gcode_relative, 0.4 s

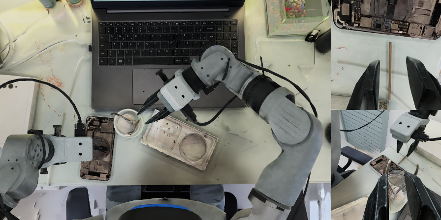R 213 36 154, -56 77 -32, 78 61 11, 17. L 148 215 47, 0 -18 -98, -100 -3 1, 27. Camera 161 6 862, 9 -1 -100, 0 -100 1

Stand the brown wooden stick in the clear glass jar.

T1 G91 G1 X-11.9 Y-12.3 Z9.4 A-0.4 B-0.2 C-15.7 S17.7
T2 G91 G1 X0.0 Y0.0 Z0.0 A0.0 B0.0 C0.0 S25.8
